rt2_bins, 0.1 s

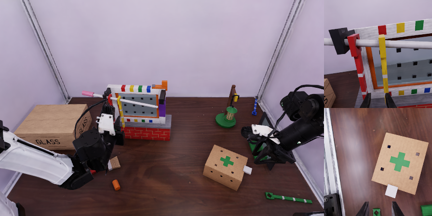R 194 -306 173, 6 51 -86, 98 -20 -5, 30. L 333 163 205, 100 -9 3, -8 -99 -12, 19. Camera -158 -20 663, 77 2 -64, 2 -100 -1

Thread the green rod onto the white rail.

0 124 121 124 122 132 131 176 128 128 128 129 128 128 202
